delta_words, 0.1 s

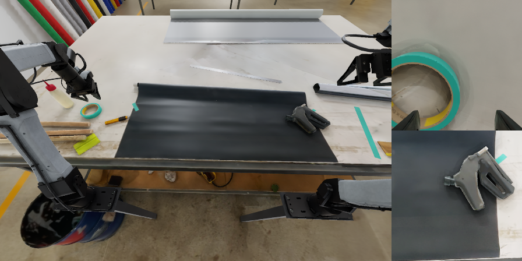R 459 256 338, 1 89 46, 100 1 -5, 98. L -509 477 521, -5 98 17, 97 1 23, 55. Camera 557, -1 83 56, 100 1 0

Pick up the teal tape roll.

L right 1 down 46 near 9 tipnear 3 tipright 1 close 1
